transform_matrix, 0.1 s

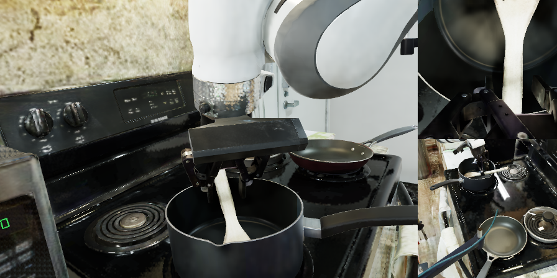R 563 202 147, 22 -21 -95, 70 71 0, 50. Camera 301 557 364, 61 -75 -26, -79 -61 -9
matrix: -0.679 0.701 0.218 0.563 0.667 0.713 -0.214 0.202 -0.305 0.000 -0.952 0.147; gripper: 0.050

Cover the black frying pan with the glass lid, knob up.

matrix: -0.680 0.701 0.215 0.563 0.667 0.713 -0.216 0.200 -0.305 -0.003 -0.952 0.167
